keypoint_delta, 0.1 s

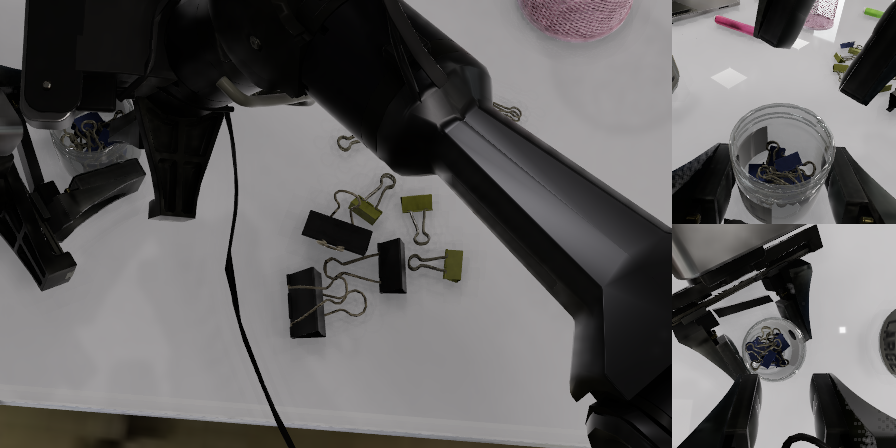R -79 759 348, -42 89 20, 1 -21 98, 28. L -109 825 348, 78 41 47, 52 -2 -85, 50. Camera 853, 5 94 33, 100 -5 0

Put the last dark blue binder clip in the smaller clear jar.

R556496506526510484524514494 L500500500497500505503500495
